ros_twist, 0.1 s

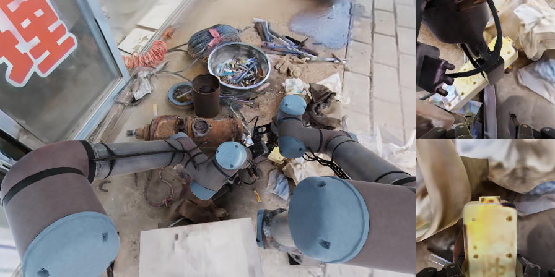R 365 -301 63, 2 5 -100, -81 58 1, 63. L 300 -207 114, 37 -35 -86, -91 -33 -25, 48. Camera -88 -36 924, 52 -1 -85, -4 -100 -2

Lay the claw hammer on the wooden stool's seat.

right_twist: {linear: {x: 0.000, y: -0.016, z: 0.062}, angular: {x: 0.66, y: 0.02, z: -0.06}}
right_gripper: {position: 0.023}
left_twist: {linear: {x: 0.000, y: 0.000, z: 0.000}, angular: {x: -0.02, y: 0.01, z: 0.02}}
left_gripper: {position: 0.042}
